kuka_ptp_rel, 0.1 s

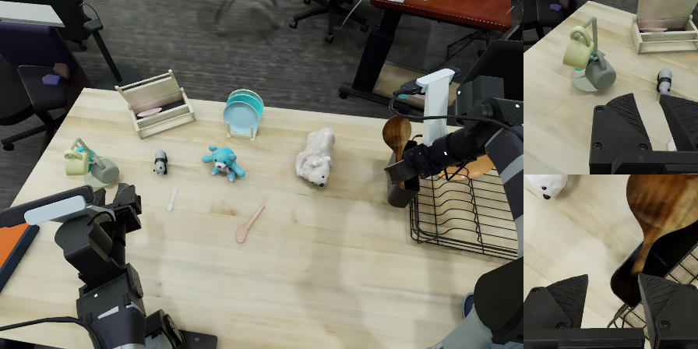R joints -2 109 106 -72 -15 -37, 420 -212 174, 25 27 -93, 61 -79 -6, 57. L joints 38 38 18 4 10 2, 268 414 187, 85 45 -27, 47 -88 0, 29. Camera 11 49 758, 51 8 -86, 15 -99 0

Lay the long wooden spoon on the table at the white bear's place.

R: PTP_REL {A1 0.33, A2 0.41, A3 -1.20, A4 1.03, A5 0.62, A6 -0.29}
R: GRIP(57.9)
L: GRIP(29.5)
